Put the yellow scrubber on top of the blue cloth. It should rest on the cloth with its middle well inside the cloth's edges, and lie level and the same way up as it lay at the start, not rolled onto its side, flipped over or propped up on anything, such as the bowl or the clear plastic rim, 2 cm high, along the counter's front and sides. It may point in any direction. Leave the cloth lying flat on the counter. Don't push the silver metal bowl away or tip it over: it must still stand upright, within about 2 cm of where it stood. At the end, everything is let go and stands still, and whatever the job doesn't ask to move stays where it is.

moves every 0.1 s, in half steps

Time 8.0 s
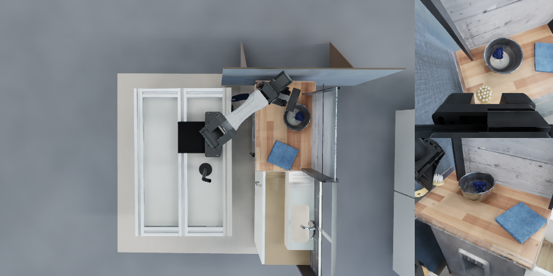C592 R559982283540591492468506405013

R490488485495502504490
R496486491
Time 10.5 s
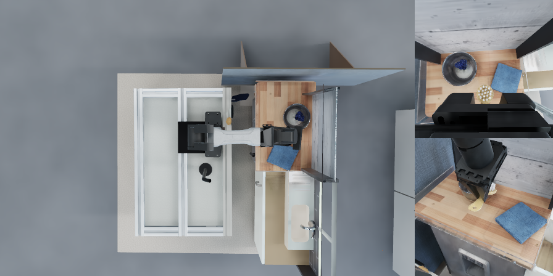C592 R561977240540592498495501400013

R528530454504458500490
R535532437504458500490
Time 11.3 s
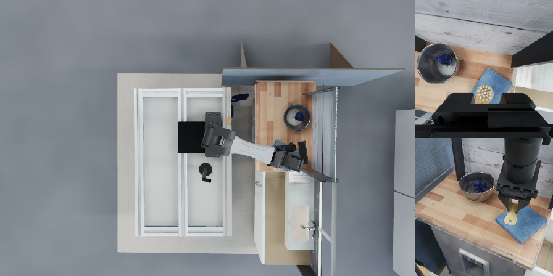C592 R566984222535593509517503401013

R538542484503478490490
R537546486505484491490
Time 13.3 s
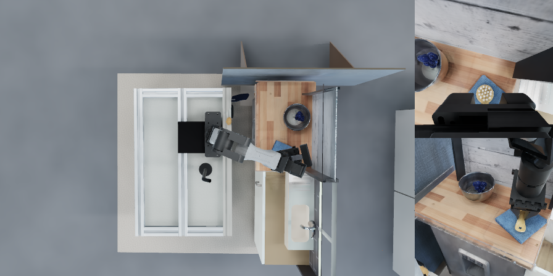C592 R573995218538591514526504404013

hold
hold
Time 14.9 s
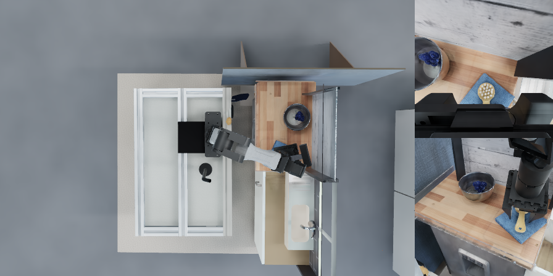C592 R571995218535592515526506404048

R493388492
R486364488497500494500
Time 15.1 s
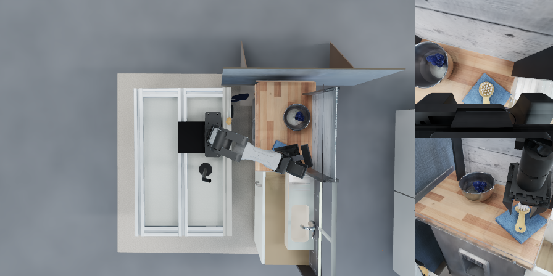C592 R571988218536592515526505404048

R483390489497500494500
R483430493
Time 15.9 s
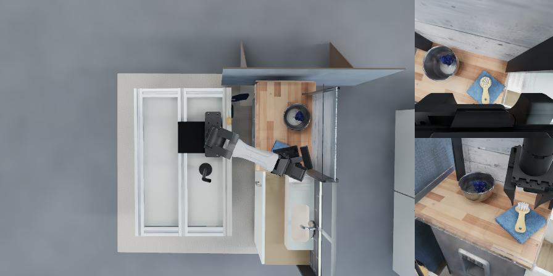C592 R569979217536592514526505404048

R505482498
R504490500
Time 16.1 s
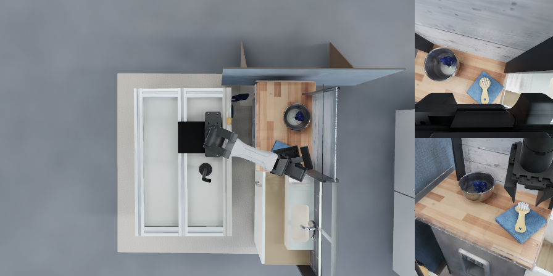C592 R569977216537592513526503404048

hold
hold
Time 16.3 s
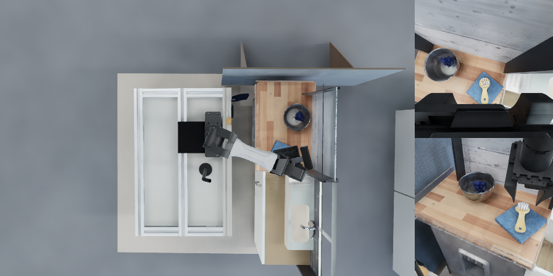C592 R569977216538592513526503403048

hold
hold
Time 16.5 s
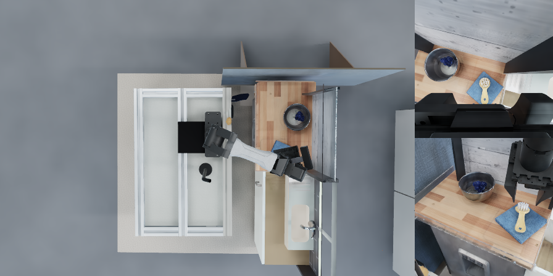C592 R569977216538592513526503404048

hold
hold
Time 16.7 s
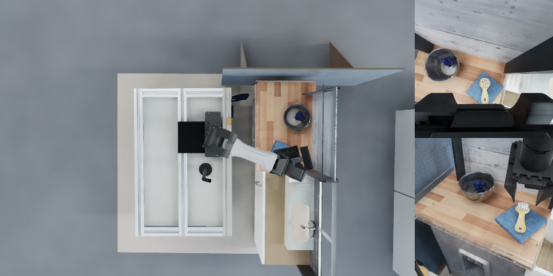C592 R569977216538592513526503404048

hold
hold
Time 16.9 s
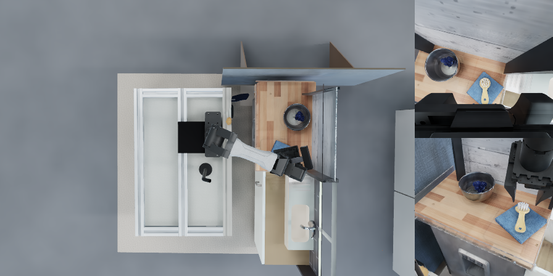C592 R569977216538592514526503404048

hold
hold
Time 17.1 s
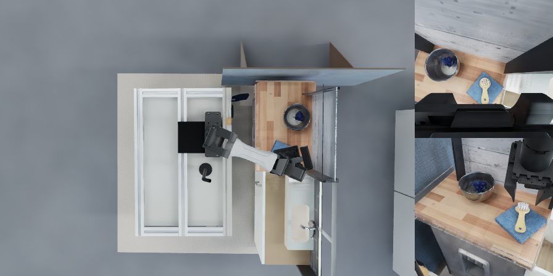C592 R569977216538592514526503404048

hold
hold
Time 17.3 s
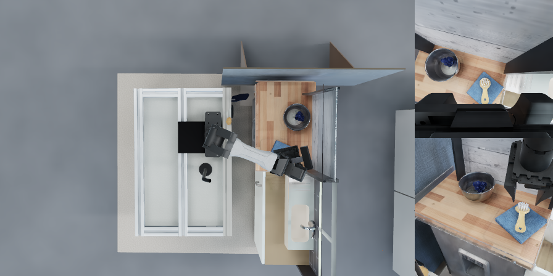C592 R569977216538592514526503404048

done
